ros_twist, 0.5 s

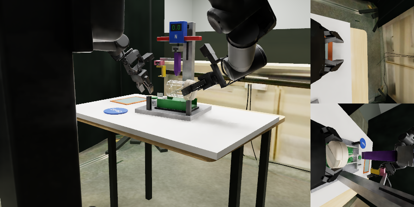R 333 -103 97, -15 85 -50, 98 17 0, 84. L 498 281 39, 51 -1 -86, -1 -100 1, 58. Camera -553 -718 276, 73 65 -21, 67 -75 0

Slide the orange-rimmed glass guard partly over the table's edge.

right_twist: {linear: {x: -0.001, y: 0.007, z: -0.002}, angular: {x: 0.00, y: 0.00, z: 0.00}}
right_gripper: {position: 0.068}
left_twist: {linear: {x: 0.000, y: 0.000, z: 0.001}, angular: {x: 0.00, y: 0.00, z: 0.00}}
left_gripper: {position: 0.060}
